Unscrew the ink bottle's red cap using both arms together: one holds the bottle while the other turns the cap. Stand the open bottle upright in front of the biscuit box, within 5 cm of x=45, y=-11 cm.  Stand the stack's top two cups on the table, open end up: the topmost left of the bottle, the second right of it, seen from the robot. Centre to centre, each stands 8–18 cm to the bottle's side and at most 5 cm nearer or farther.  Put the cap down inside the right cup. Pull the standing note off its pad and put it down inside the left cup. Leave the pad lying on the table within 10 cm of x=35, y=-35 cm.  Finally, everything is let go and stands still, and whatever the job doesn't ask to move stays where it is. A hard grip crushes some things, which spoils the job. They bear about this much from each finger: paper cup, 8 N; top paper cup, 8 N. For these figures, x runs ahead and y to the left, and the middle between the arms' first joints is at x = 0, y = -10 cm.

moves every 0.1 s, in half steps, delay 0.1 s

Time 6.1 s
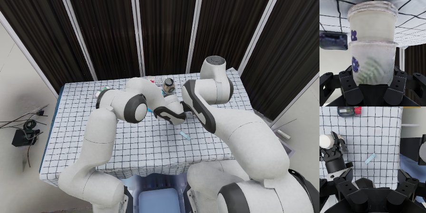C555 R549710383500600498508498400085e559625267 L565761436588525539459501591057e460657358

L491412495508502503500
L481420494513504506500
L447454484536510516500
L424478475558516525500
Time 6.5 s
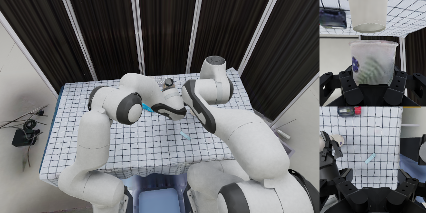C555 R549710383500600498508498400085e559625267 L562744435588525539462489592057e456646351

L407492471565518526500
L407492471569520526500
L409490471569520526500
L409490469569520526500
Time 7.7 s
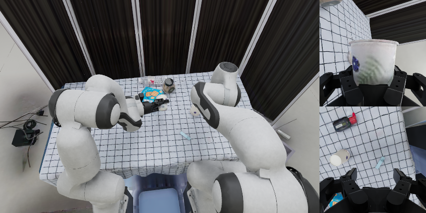C555 R560719389493600505472503404070e556623271 L506743420590522537531407481057e439628334

R558560537509556511500 L409524471572516524500
R562560535511556509500 L411522472572516524500
R562560535511556509500 L410524474571518526500
R560560535511556511500 L411524472569518526500
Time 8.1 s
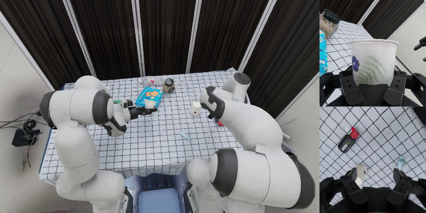C555 R572730395490598515438505422070e555619281 L489747415590521538541434437057e434628335

R560560535509556511500 L414526474568516524500
R564560538509558511500 L416530474566516524500
R562560537509556509500 L440546479548512518500
R558560537511554509500 L459558487533508510500
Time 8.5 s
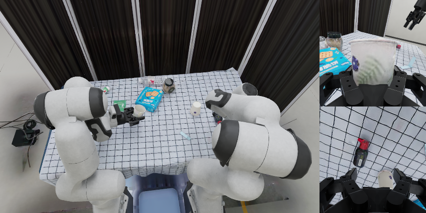C555 R587744403492596527408503462070e559617300 L469755409591520536539488409057e427633341

R536566538507536507500 L485576494518504504500
R520574537506520505500 L494580499506502501500
R507562531502510502500 L499556506
R501546522 L501532506
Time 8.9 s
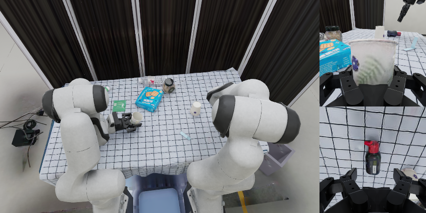C555 R594758410495594533401500485070e562619320 L465770407591520535536499407057e424642352

R499520510 L500508504
R500502504
L500496502
L500496502
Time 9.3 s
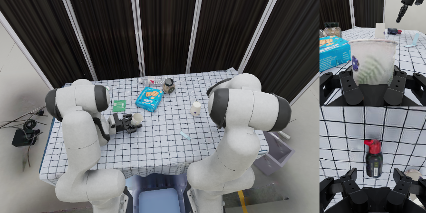C555 R594762412495594533401500486070e562621328 L465773408591520535536499407057e424646355

hold
hold
hold
hold
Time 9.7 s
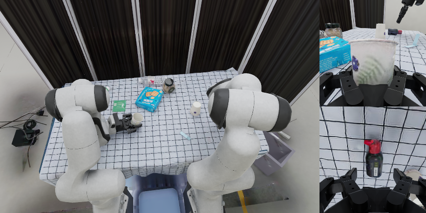C555 R594762412495594533401500486070e562621328 L465773408591520536536500407057e423646355

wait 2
L500504498
L500508498
L498516500
L498520502500500502500
R499520506 L492520499497500506500
R500538514 L488516497497500510500
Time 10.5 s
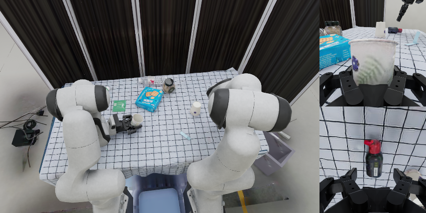C555 R594762412495594533401500486070e562621330 L465775408591520536537500407057e423647356

R501560524 L485516494495500511500
R501566530 L485512492495500509500
R499558526 L485512490497502508500
R499548522 L485512490497502508500
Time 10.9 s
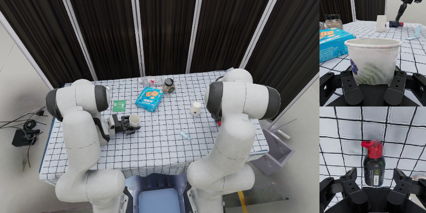C555 R594774415495594533401499486070e562627342 L462778407589527536537500407057e424646355

R500530516502500498460 L489510493497502506528
R501520510502500498460 L491508495498500504528
R500508504500500500460 L496504498498500500525
R500504502500500500460 L498504500500500500516
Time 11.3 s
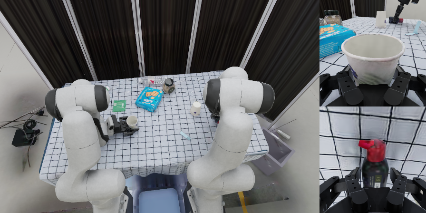C555 R594779418495594534401500486053e562631349 L459779406589530535537500407073e424645355

R500502500500500500460 L500502500500502500508
R500504500500500500460
R500502500500500500460
R500502500500500500460
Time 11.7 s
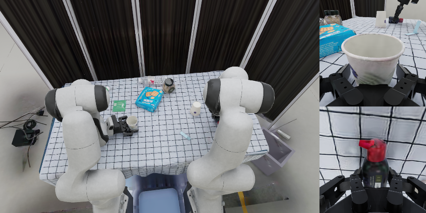C555 R594779418495594534401500486044e563631349 L459779406589530535537500407085e424646355

hold
hold
hold
hold
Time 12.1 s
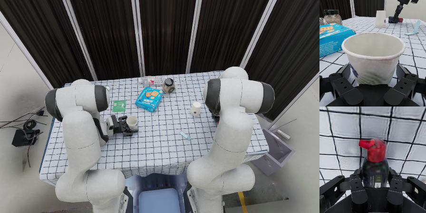C555 R594779418495594534401500486044e563631348 L459779406589530535537500407085e424646355

hold
R500474500
R500446500
R496406500
R491426495
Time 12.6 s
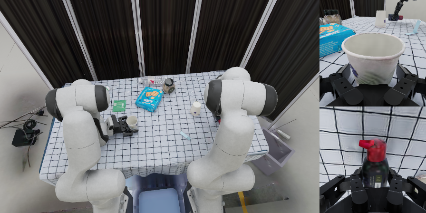C555 R594772419495594534401500486044e562628343 L459779406589530535536500407085e424646355

R489430493496500502490
R496454496
R478444499490504503490
R465458492487506505490
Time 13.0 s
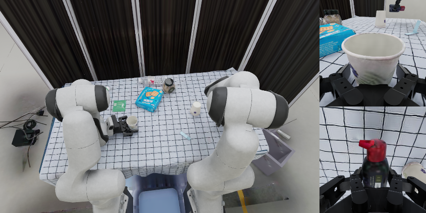C555 R593759418495595532401499486044e561621329 L459779406589530535536500407085e424646355

R449454490479508506490
R464462494487506505490
R433468490475510509490
R395482484458516513490
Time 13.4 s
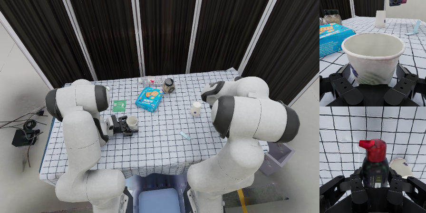C555 R583751417491597521401493492044e562618319 L459779406589530535536500407085e424646355

R360476488448518514490
R366472495452520515490
R379486484452524519490
R378490490453530521490
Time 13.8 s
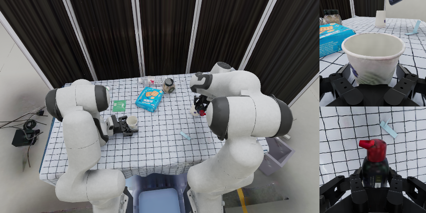C555 R556747413480597488402481511044e558619322 L459779406589530535536500407085e424646355

R380490492455536525490 L487490494
R386492491457542527490 L471482489
R396502492460550530490 L448460480502502502500
R398506490462556530490 L437448473
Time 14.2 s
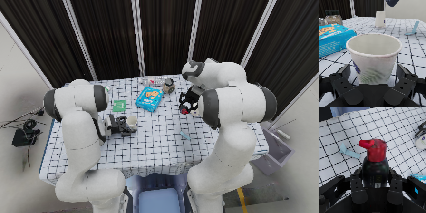C555 R531746410455583467416473546044e555623334 L455777404589531534536500407085e423644353

R400508491462562532490 L441424473511520511500
R402508491462564532490 L455410475522538521500
R404510491464564532490 L475400487527554531500
R402512491464562530490 L491406489532560538500
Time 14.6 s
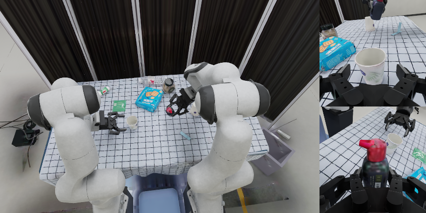C555 R510748408424559475454476585044e554626340 L444761399591537520516515402085e421633340

R404518491465560528490 L523436495534564540470
R408522493467558526490 L542458501536564538470
R428544496478542520490 L560478505536566540473
R444564498486526513490 L561478509536564540483
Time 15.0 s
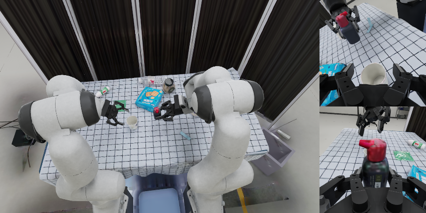C555 R491753407407538499497495600044e551628344 L450748399579561491462537415068e427623325

R465584504493512507490 L559474509536564540492
R477596505 L556476506536564538500
R488570503 L555476510538564539500
R494540503 L557476511538564541500
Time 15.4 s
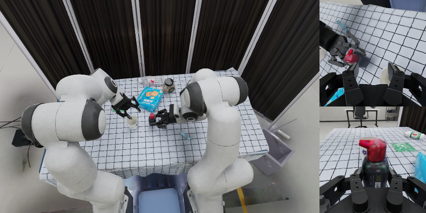C555 R484771406406534506506500600044e547638356 L463743401549585479417537458055e433620317

R498506502 L559482511536562540500
L559488513536560538500
L560512519531552532500
L562530521527546527500
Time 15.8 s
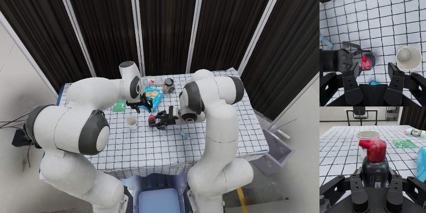C555 R484774407406534506506500600044e546641360 L476739404514598489402515510055e438619312

L546536519518532520500
L530526516513518514500
L507506509506508505500
hold
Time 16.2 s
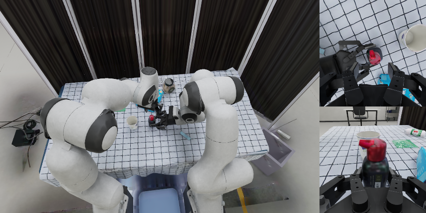C555 R484774407406534506506500600044e546641360 L485745407500600499405500531055e442620316

hold
hold
hold
hold
hold
